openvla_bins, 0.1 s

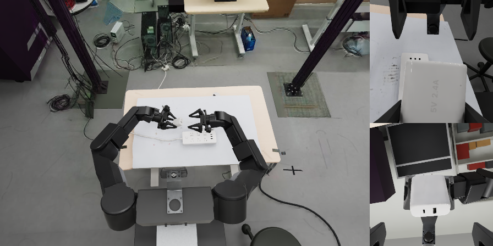R 30 -9 1249, -97 8 22, -7 78 -62, 78. L -54 1 1273, 90 31 29, -7 78 -62, 49. Camera 1326, 1 -48 -88

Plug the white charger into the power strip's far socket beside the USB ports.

127 126 126 128 125 131 200 128 128 128 128 128 128 16
